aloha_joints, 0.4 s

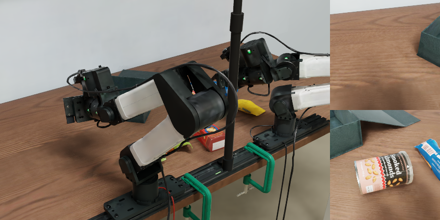R joints 37 18 10 -19 28 12, 220 -187 148, 91 8 -40, 10 -99 2, 91. L joints 7 48 13 13 11 8, 298 256 159, 93 -7 -37, -10 -99 -7, 91. Camera -642 653 696, 71 -51 -49, -59 -81 0
[0.130, 0.833, 0.220, 0.223, 0.190, 0.144, 1.00, 0.649, 0.312, 0.172, -0.330, 0.495, 0.217, 1.00]

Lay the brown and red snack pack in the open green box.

[0.153, 1.202, 0.563, 0.073, 0.328, 0.325, 1.00, 0.920, 0.657, 0.394, -0.527, 0.738, 0.632, 1.00]
